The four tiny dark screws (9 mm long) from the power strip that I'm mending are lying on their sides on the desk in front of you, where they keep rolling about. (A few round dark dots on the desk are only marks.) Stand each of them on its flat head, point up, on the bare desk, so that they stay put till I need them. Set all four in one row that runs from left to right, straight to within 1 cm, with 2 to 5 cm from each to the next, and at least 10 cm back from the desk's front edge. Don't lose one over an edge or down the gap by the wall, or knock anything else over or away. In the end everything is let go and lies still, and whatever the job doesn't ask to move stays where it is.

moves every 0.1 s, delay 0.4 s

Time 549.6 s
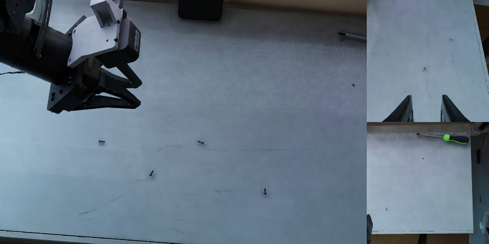C565 R573602316503589546600501493098 L492647326579560487492490401028

L530523490501517489500
L527521490499513491500
L521512495500508492500
L517510498499504493500
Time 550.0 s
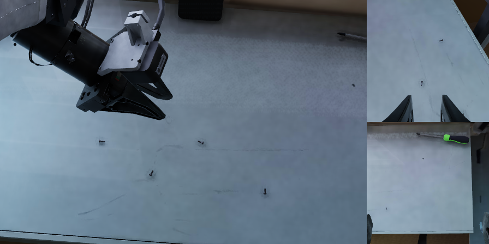C565 R573602316503589546600501493098 L500655326578555471467496406028

L513509498498501494500
L513511497497500494500
L511510495495500495500
L509509492493500496500
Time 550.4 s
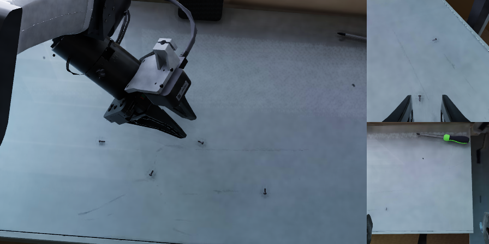C565 R573602316503589546600501493098 L507665324575553461454500411028

L507508492492499497500
L506508491492499497500
L505506490492499497500
L504505490491499497500
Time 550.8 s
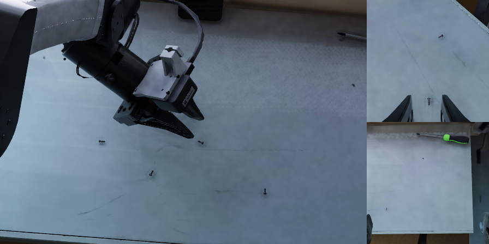C565 R573602316503589546600501493098 L509668325576553462453505412028

L504505490491499498500
L504505489491499498500
L504505489491499498500
L503504488491499498500
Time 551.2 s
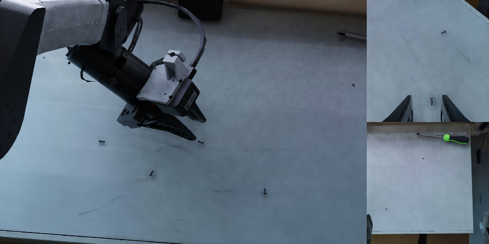C565 R573602316503589546600501493098 L510671325577553463453506412028

L503503489491499498500
L502502489491500498500
L502500489491500498500
L502500489491500498500
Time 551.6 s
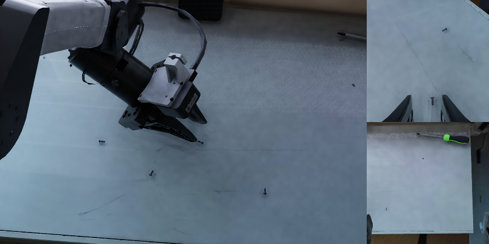C565 R573602316503589546600501493098 L510673325577553463453506412028

L503498489491500497500
L503498489491500497500
L503498490491499497500
L503497490492500497500
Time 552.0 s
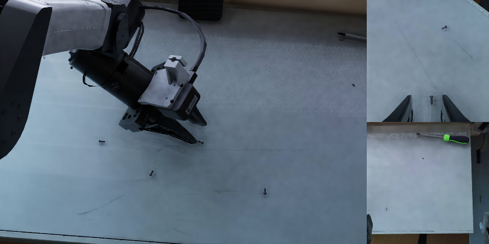C565 R573602316503589546600501493098 L510673325577552463453505412028

L503497490492500497500
L502497490492500497500
L503497490492500498500
L503497490492500498500
L503497490492500498500
L502497490492500498500
L503497490492500498500
L502497491492499498500
L502498491493499498500
L502498492493499498500
L501498492493500498500
L501498492493500498500
L501498492493500498500
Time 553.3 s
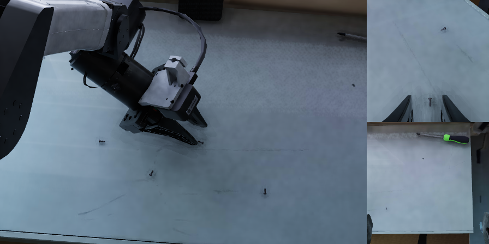C565 R573602316503589546600501493098 L510673325577552462453505412028

L501498493494500498500
L501497493494500498500
L501497494495500499500
L501497495496500499500
L501498496497500499500
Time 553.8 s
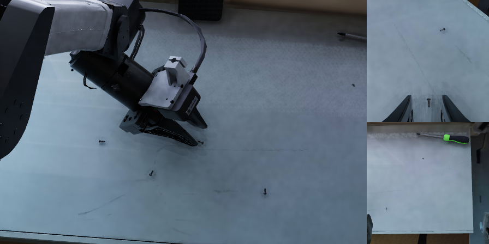C565 R573602316503589546600501493098 L510674324577551461454503411028

L502498496497500499500
L503499497497500499500
L505501498497500499500
L506502499497500499500
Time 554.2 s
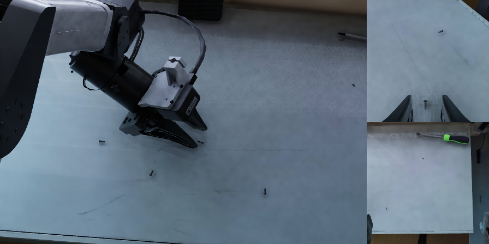C565 R573602316503589546600501493098 L510674323577550460454501411028

L507503501497499498500
L508503503
L508502504
L506502504
L504502503
L502502502
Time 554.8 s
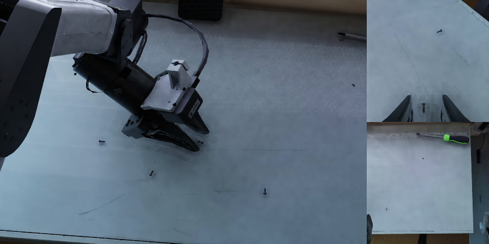C565 R573602316503589546600501493098 L511675323577549459453500412028

L502502501
L501503501
L500504500
L500504499
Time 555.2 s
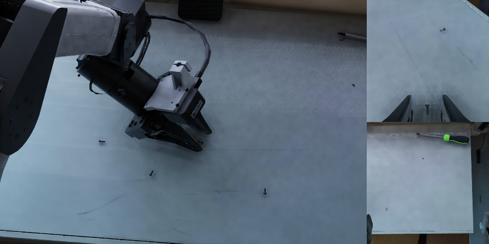C565 R573602316503589546600501493098 L512676323577549460453500412028

L499504499
L498504499
L498506498
L497507497
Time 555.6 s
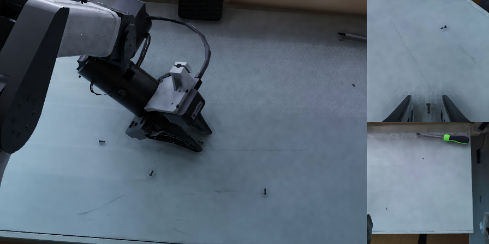C565 R573602316503589546600501493098 L512678324577549460453501412028

L497509497
L496510497
L500500500500500500500
hold
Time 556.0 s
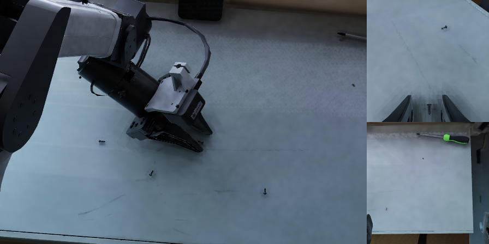C565 R573602316503589546600501493098 L512677324578548460454501411028

hold
hold
L499501501500500500495
L499500501500500500495
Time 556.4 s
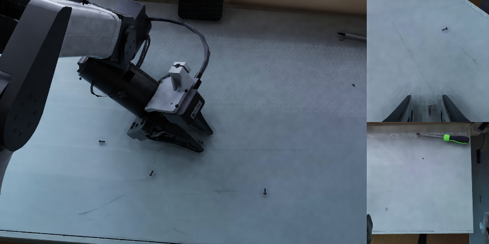C565 R573602316503589546600501493098 L513677323578547459454501411028

L500501500500500500495
L500501500500500500495
L500501500500500500495
L499502500500500500495
L499503499500500501495
L499503499500500501495
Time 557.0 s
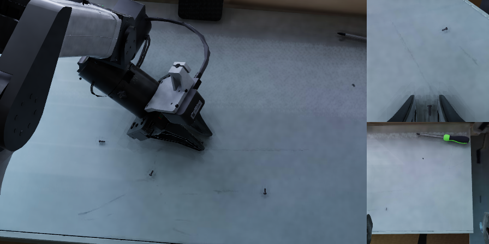C565 R573602316503589546600501493098 L513677324579547460454501411020

L499503499500500501495
L499504499499500501495
L498504499499500501495
L498504498499500501495
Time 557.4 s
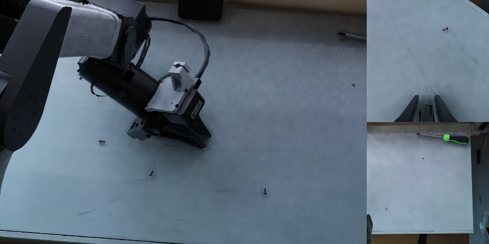C565 R573602316503589546600501493098 L513677324579547460454501411013

L499504498
L499504498
L499502498
L499501499
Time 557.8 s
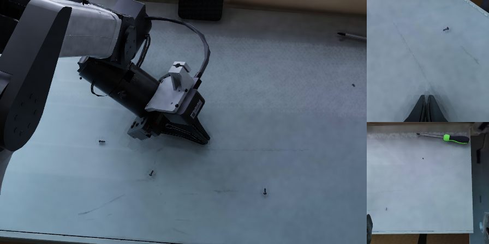C565 R573602316503589546600501493098 L513677324579547460454502411003

L499501499499500501508
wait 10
L500494500
L501487500
L501481501500498505500
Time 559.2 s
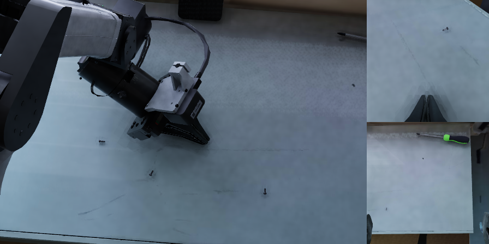C565 R573602316503589546600501493098 L513677324579547460454501411003

L501476504502496508500
L501474506504493514500
L501475505504491518500
L500482503504489521500
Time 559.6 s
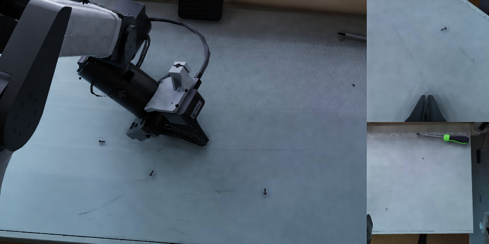C565 R573602316503589546600501493098 L512677323578548459454498411003

L499490504503488523500
L498495505503487524500
L497495507504487524500
L497493509505487523500
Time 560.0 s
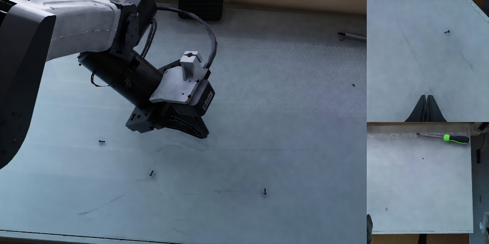C565 R573602316503589546600501493098 L512671324571561465460493409003

L497490510506487523500
L498487512506487523500
L498486511507486523500
L498486510507486523500
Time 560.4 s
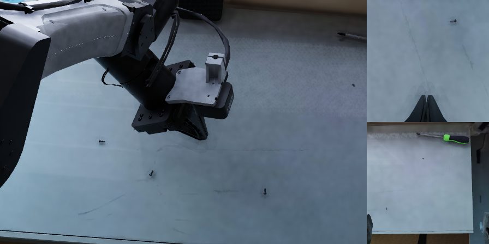C565 R573602316503589546600501493098 L511673323556578471472485405003

L496487509506486523500
L496487510506486523500
L495489510506486523500
L494496507504486524500
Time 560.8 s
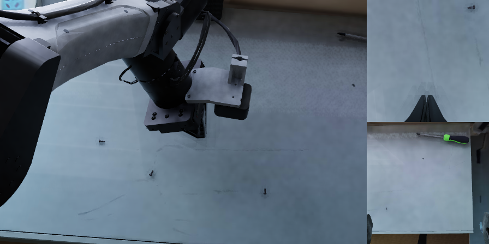C565 R573602316503589546600501493098 L511673324537590478486482403003

L492502504503486525500
L491504503502486526500
L491502503503486526500
L491501504503486526500
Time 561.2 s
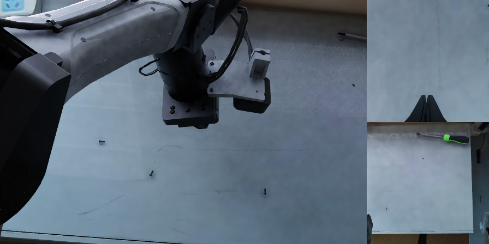C565 R573602316503589546600501493098 L511669327518598487500487401003

L490501504504487526500
L490501503503488522500
L489501501503490519500
L490502501502492514500
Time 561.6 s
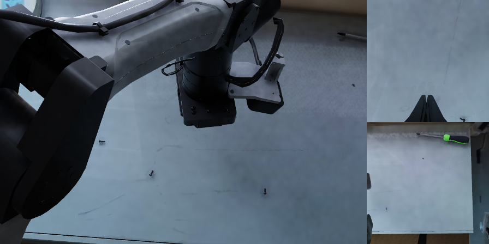C565 R573602316503589546600501493098 L511671328495599490514491401003

L493504501502495509500
L495504502502497506500
L498505502502498503500
L500506502502499502500
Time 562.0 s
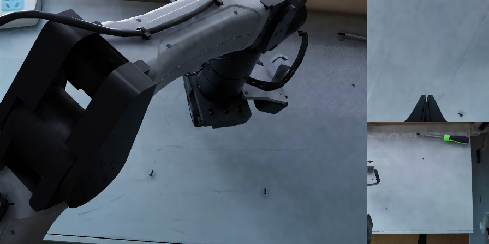C565 R573602316503589546600501493098 L510673329479597490523495403003

L501506502
L502506502
L502506502
L502506502
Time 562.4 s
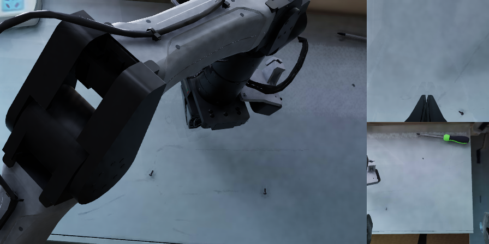C565 R573602316503589546600501493098 L508674329473596489526497404003

L502505502
L502505503
L502505502
L502505502
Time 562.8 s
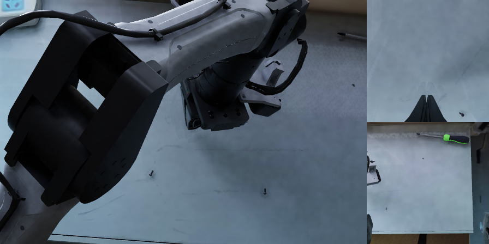C565 R573602316503589546600501493098 L508675329472596489527497404003

L502505502
L502505502
L502505502
L502505502
L502505502
L502504501
L501503500
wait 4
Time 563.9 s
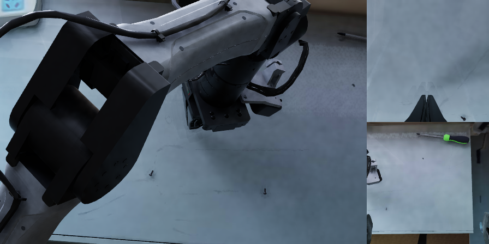C565 R573602316503589546600501493098 L508676329472596491527498404003

L500502500
L500503500
L501504500
L501505500
L501505500
L501506500
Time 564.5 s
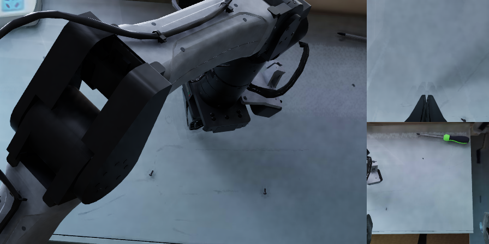C565 R573602316503589546600501493098 L508676329472596491527499404003

L501506499
L501506500
L501505500
L501505500
